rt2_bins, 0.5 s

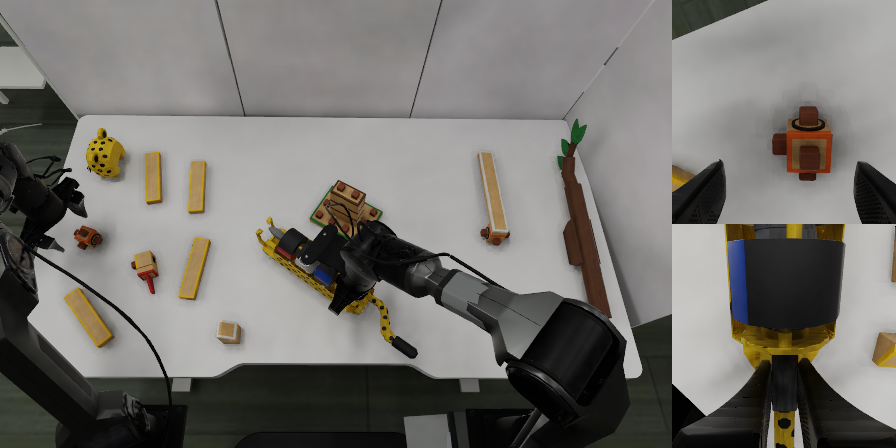R 247 -41 99, 8 6 -100, 82 -57 4, 14. L 353 509 75, -2 3 -100, 95 -31 -3, 70. Camera 4 -2 856, 43 -1 -90, 2 -100 2

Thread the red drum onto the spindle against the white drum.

0 128 128 121 128 128 128 255 128 128 128 128 128 128 71
